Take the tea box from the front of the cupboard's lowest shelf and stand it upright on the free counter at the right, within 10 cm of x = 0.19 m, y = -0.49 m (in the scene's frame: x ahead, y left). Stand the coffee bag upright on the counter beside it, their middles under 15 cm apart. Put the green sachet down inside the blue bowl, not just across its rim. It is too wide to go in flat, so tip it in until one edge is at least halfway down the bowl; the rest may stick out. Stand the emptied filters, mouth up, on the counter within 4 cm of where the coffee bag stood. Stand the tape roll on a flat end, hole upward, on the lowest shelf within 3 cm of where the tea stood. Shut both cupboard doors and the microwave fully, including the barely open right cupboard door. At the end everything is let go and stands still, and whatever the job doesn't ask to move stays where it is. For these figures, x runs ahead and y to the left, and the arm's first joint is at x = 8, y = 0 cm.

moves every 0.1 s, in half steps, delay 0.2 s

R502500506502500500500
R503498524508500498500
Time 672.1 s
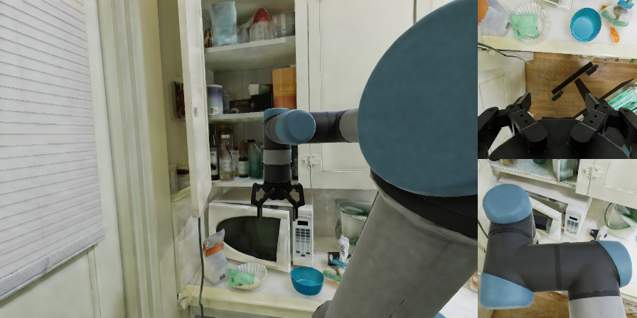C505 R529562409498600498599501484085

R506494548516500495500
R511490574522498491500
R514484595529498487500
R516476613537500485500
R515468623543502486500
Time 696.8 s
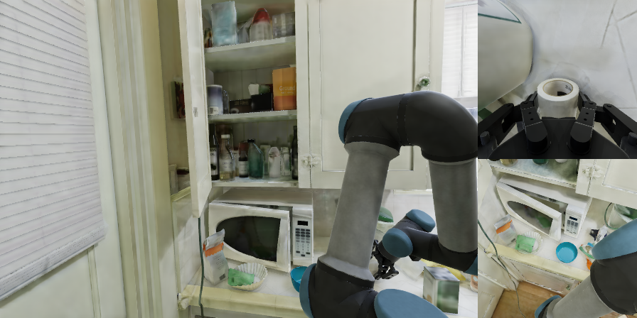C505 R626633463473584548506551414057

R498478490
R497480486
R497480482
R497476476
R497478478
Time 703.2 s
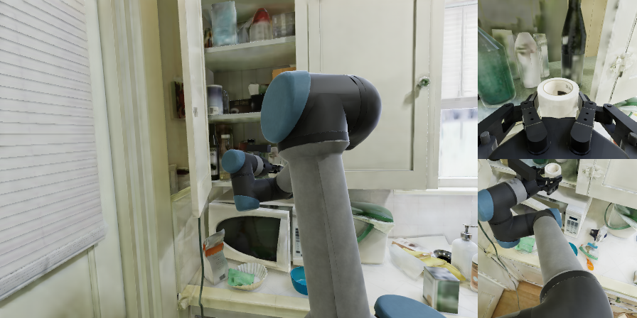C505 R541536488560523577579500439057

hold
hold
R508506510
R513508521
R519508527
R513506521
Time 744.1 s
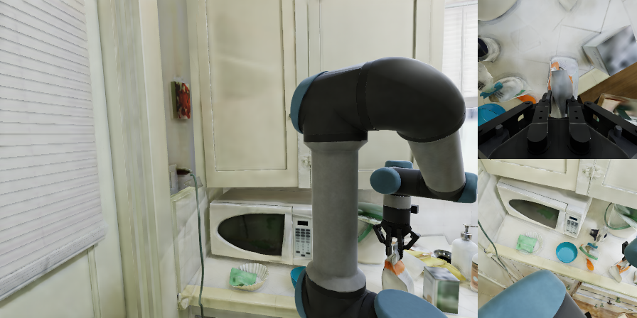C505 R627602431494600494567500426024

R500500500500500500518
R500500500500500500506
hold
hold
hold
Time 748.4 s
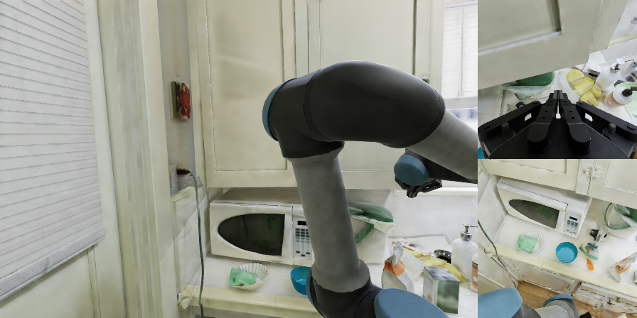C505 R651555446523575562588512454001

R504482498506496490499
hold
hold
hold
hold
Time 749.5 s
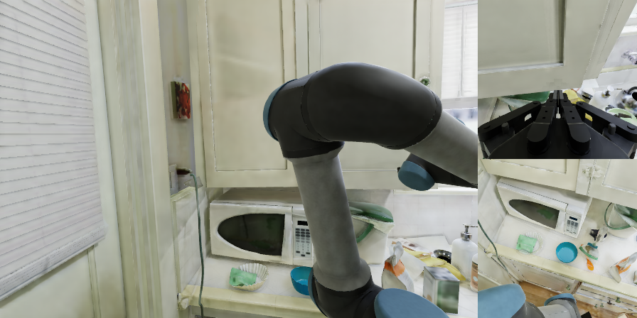C505 R655546449530562573592500461001

R505500516
R503500514
R504498512
R504498512
R503498514
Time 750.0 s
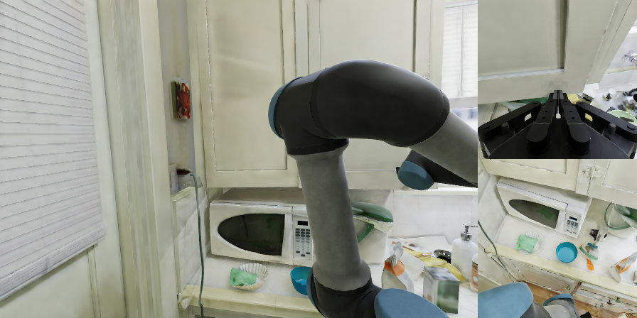C505 R656546452530562573592500461001

R503500516
R505498518
R507498520
R505498518
R505500516
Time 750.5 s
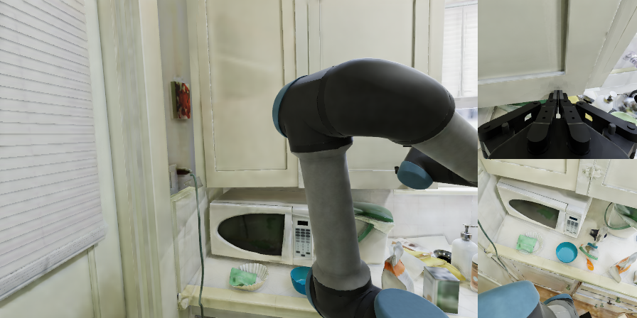C505 R657546455530562573592500461001

R504500512
R504500512
R502498510
R502498506
R498490496500500500514
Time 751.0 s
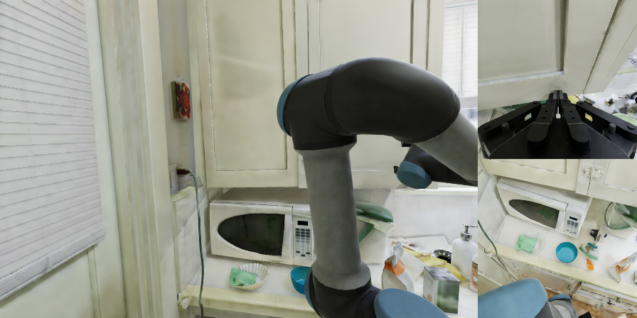C505 R658546457530562573592500461001

R494482488
R491476482
R493474482
R493474482
R493474480
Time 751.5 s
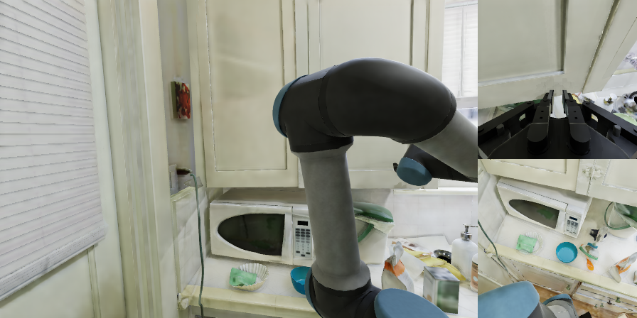C505 R657543456530562573592501461015

R495482486
R495480486500500498513
R493478484500500498513
R491472480500500500511
R495480486
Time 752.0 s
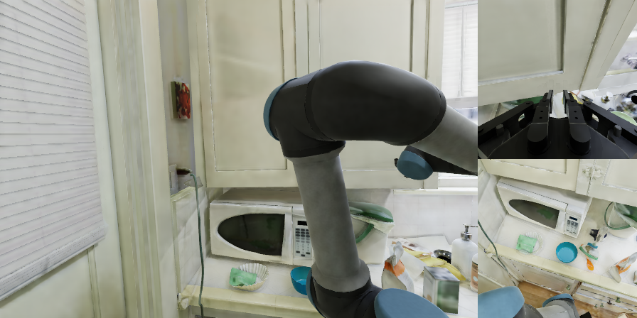C505 R655538452530562573592500461023

R500490494
hold
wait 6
R490508506
R461530518498500508500
R417564535495502516500
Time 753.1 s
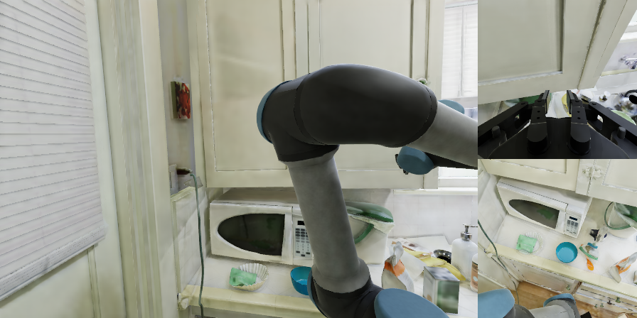C505 R654536449530562573592500461028

R374594545491504526500
R336618546489506530500
R312630535487506530500
R297638516485508527500
R296634496485508525500
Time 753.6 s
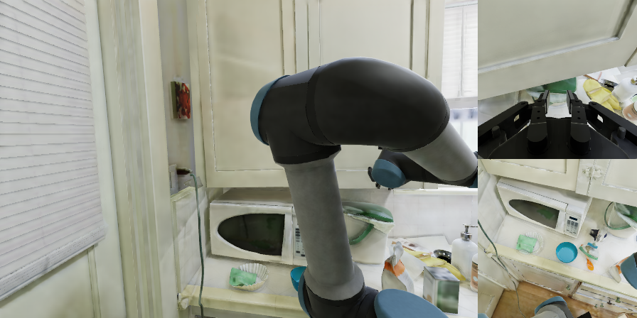C505 R630553457522570568590513458028

R305624474485510521500
R325612459487510518500
R354594452488508512500
R392570456492506508500
R433544467494504504500
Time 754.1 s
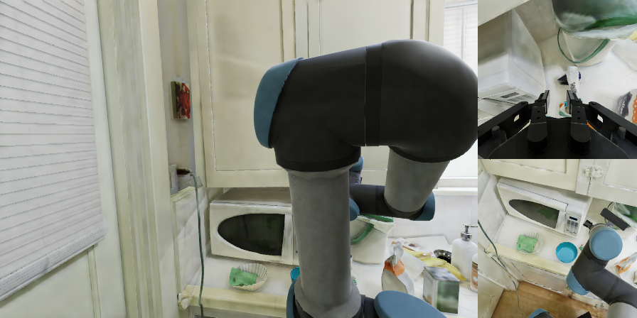C505 R587581454513580559584523450028

R471522483
R490508494
R496504496
R496504496
R498504496
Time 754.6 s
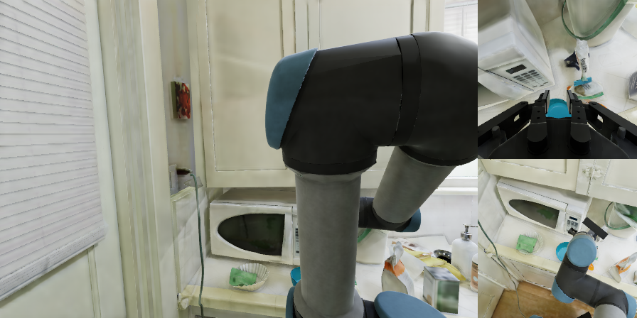C505 R576588449513582556582523447028

hold
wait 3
R496502502
R486508503500502502500
R470516507500506506500
R452526508500512510500
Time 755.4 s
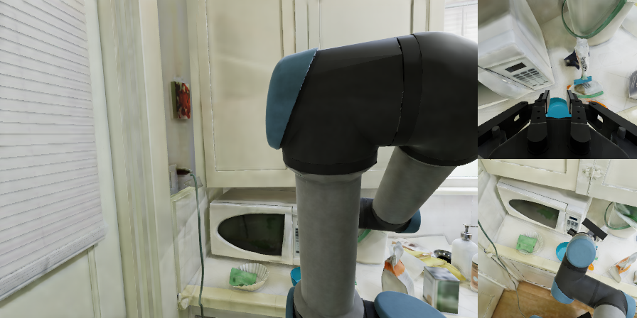C505 R575588449513582556582523447028

R438534508500514512500
R424542507499516514500
R414548503499518516500
R402552498499520516500
R396554492501522516500
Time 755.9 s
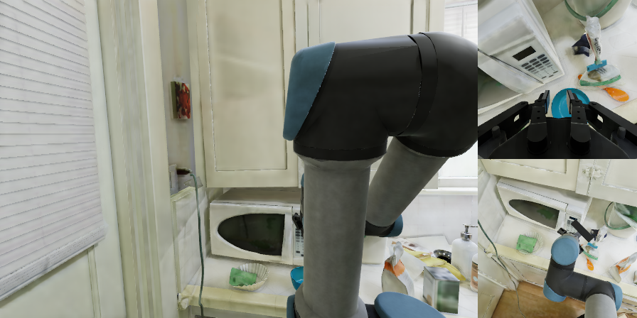C505 R562595451511583555574530439028

R392556486501522516500
R393558480503522516500
R393556474503522516500
R397554468505520514500
R405550464505520514500
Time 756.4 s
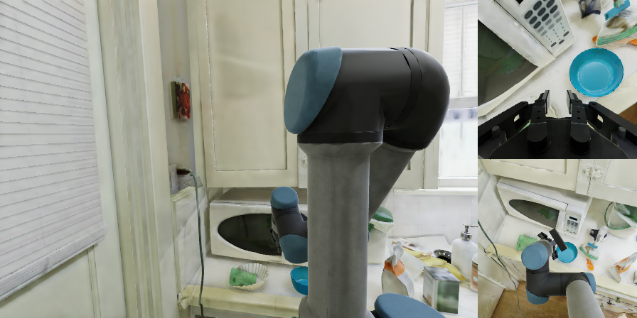C505 R538608448510584554558539429028

R415546463506518512500
R427538463504516512500
R441532468504512510500
R455524476504508508500
R473514485504506504500
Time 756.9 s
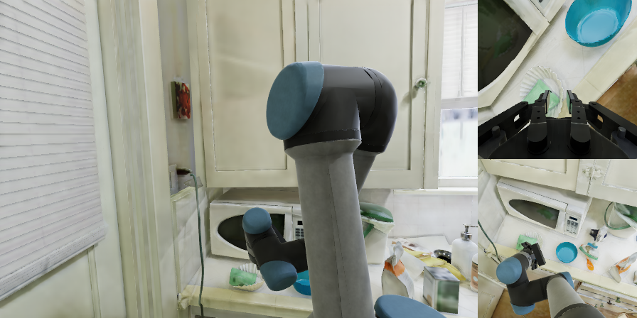C505 R519618439509582556542548423028

R488506494
hold
hold
hold
hold
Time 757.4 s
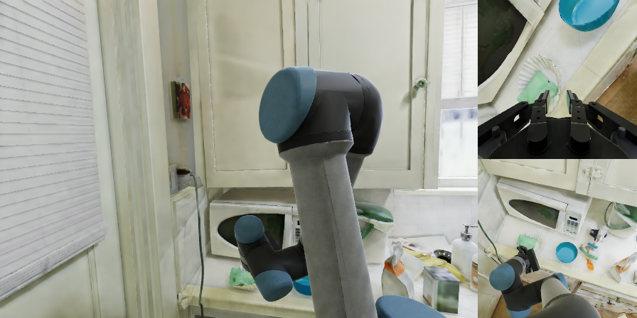C505 R514620436509582557538550422028

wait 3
R504510506
R508520512
R509528514
R508518508
R506518510
R503520514
R503528518
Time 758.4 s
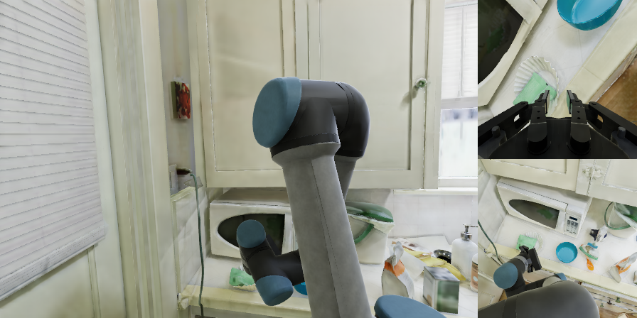C505 R515624438509582557538550422028

R503522516
R503518514
R502514512
R502516510
R502510506500500500472
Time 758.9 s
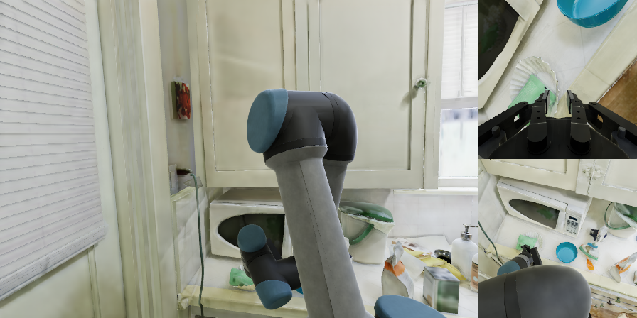C505 R516629442509582557538550422028

R502504504500500500472
R500498502500500500475
R500498502500500500490
hold
hold
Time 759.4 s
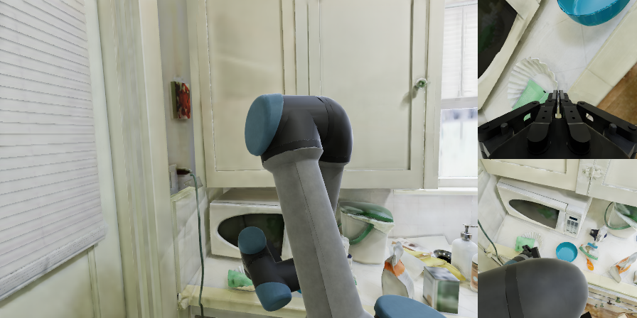C505 R516631443509582557538550422003

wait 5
R500488500
R500476500
R500468500
R500470502
R500468502
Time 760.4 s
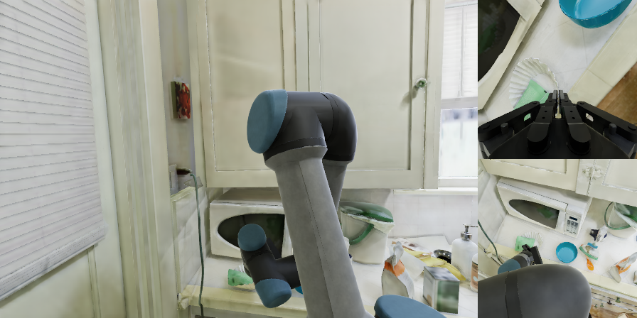C505 R516629443509582557538550422003

R500466502
R500464502
R500464502
R500476502
R498476502
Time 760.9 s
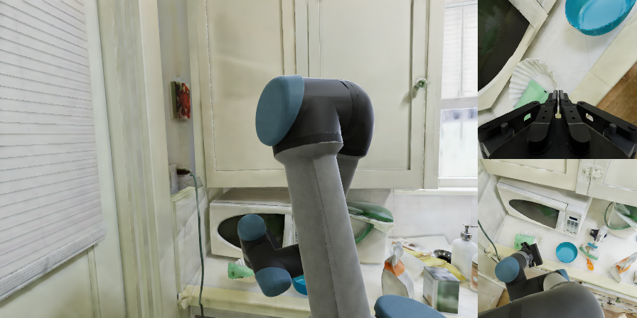C505 R516621442509582557539550422003

R498474502
R498464502
R500464502
R498476502
R498488502
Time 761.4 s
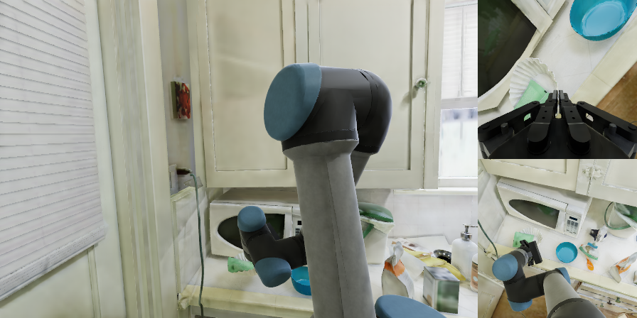C505 R516615443509582557539549422003

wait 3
R498500502500498500497
R494502506498494500497
R485508513494486500497
R479516521490476498497
R475522525488468496497
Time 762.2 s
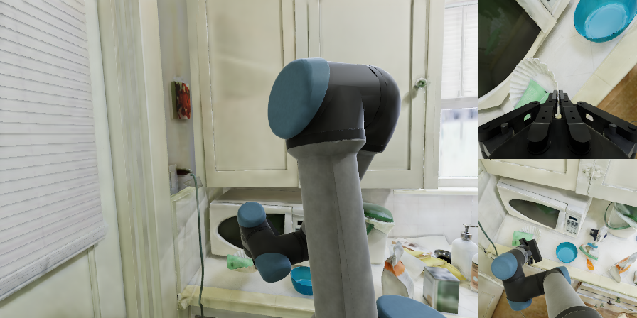C505 R516614443508582556540549423003

R471526529488462496497
R467526533486458497497
R462528539486452499497
R462526541488448500497
R462526543492446502497
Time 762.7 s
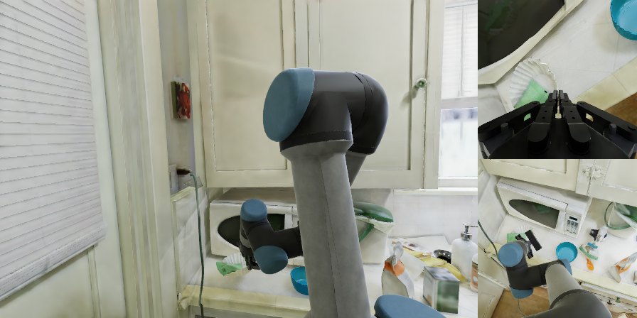C505 R509618450495587549562542433003

R464522543494446502497
R464520543498446504497
R466516543500446506497
R470514541502448508497
R474510539504450508497
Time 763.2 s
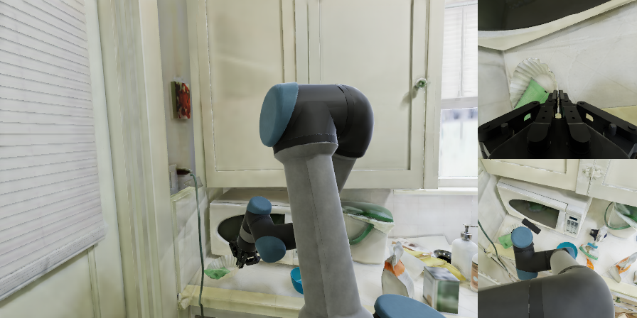C505 R500622460474589538584540464003

R479506537508454508497
R483504533508460508497
R487504530508466508497
R491504524506474508497
R493504518506480506497
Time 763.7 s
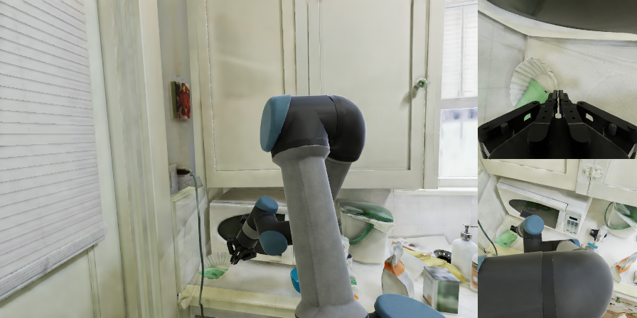C505 R494623468457585530588546496003

R498502512504488504497
R500504504
R502504500
R502506500
R502504500
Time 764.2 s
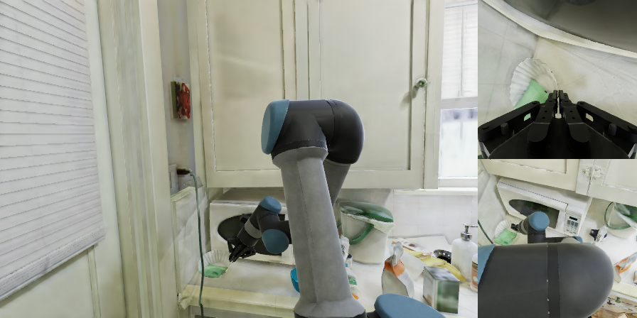C505 R493623471449582527586550511003

R502504498
hold
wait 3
R500514500
R500526500
R500532500
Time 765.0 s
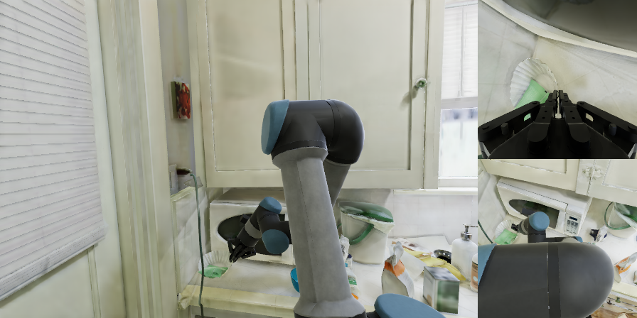C505 R493623471449582527586550511003

R500526498
R500524498
R500516498
R500508498
R500502498498500500523
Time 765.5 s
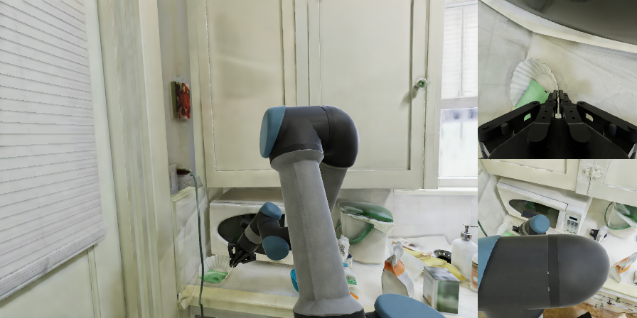C505 R493628472449582527586550511003

R500502498498500500523
R500500498500500500522
R500500500500500500510
hold
hold
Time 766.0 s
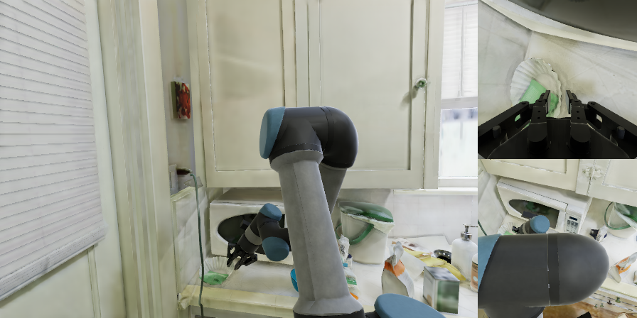C505 R493629471449582527586550510026

hold
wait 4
R506490496
R512480494
R518472491
R512480492
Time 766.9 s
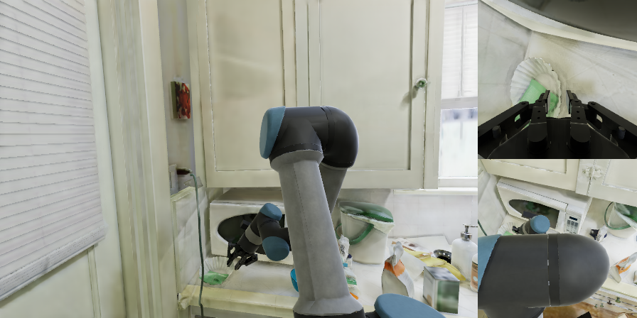C505 R493629471449582526586550510026

R510480492
R510476492
R514468491
R510474490
R510476492
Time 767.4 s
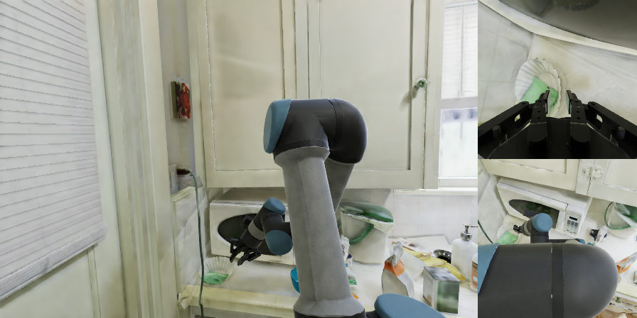C505 R496623470449582527586550510026

R510474492
R512468492
R508474492
R504486494
R500496496
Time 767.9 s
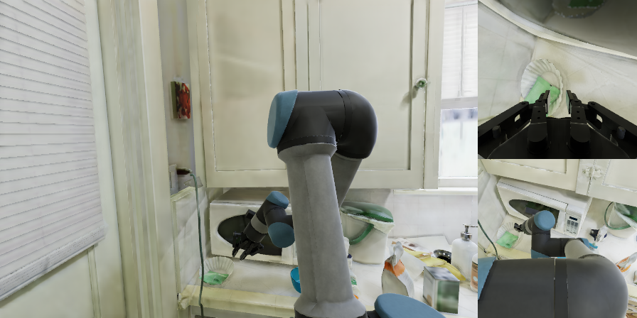C505 R499617469449582527586550510026

hold
hold
R498502496504496496500
R490510490515486485500
R479520483531472469500
R469526477544460456500
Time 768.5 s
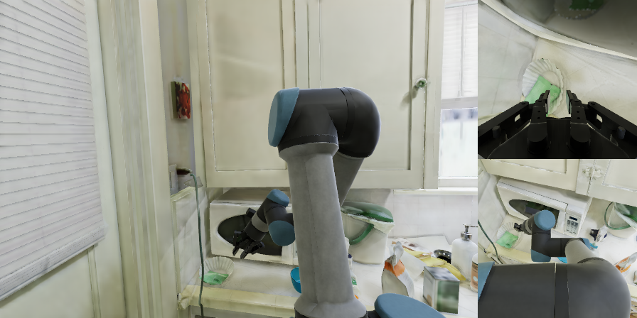C505 R499616468450582527587548512026

R463524471554450446500
R461514466558446440500
R462500460561446436500
R466488459559450436500
R472478457554456440500
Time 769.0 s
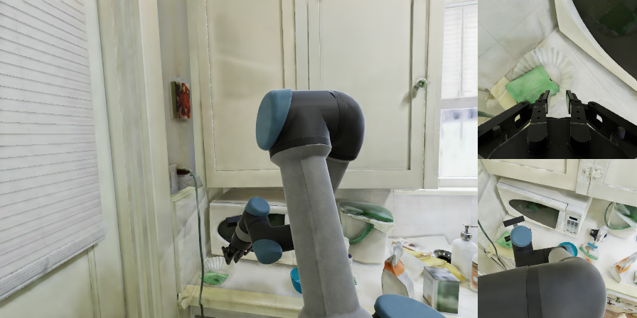C505 R492620462470583546585501553026

R478474459546464450500
R483476463536474461500
R489486474523486475500
R495496486510494488500
R498502494
